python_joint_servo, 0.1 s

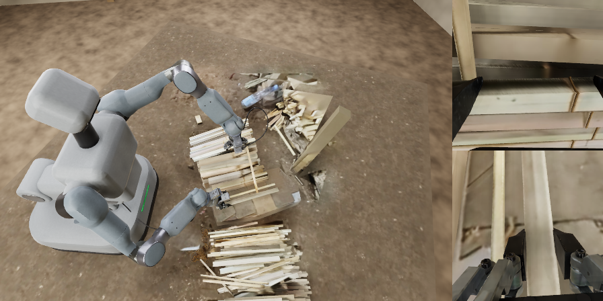R joints -29 71 -45 77 71 -24 41, 525 31 105, 57 20 -80, 34 -94 0, 26. L joints -51 -73 141 -78 -83 23 29, 549 320 279, 7 17 -98, -94 -30 -12, 101. Camera 527 -469 1508, -3 53 -85, 100 5 0
right.servo_j([-0.498, 1.246, -0.790, 1.341, 1.244, -0.424, 0.711])
right.gripper.move(0.026)
left.servo_j([-0.892, -1.274, 2.462, -1.356, -1.443, 0.400, 0.510])
left.gripper.move(0.101)

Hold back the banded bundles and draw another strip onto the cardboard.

right.servo_j([-0.490, 1.243, -0.805, 1.340, 1.256, -0.410, 0.710])
right.gripper.move(0.000)
